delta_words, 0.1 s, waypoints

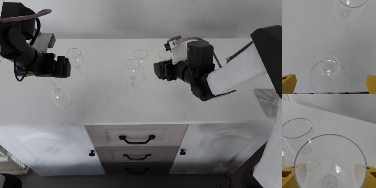R 90 476 532, -45 38 80, 87 1 49, 57. L -281 440 445, 0 87 49, 100 1 -2, 85. Camera 602, 1 78 63, 100 -1 0

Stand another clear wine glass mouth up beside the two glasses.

R left 3 down 15 away 2 tipnear 1 ccw 1 tipright 1 close 5 L right 0 tipaway 0 open 1
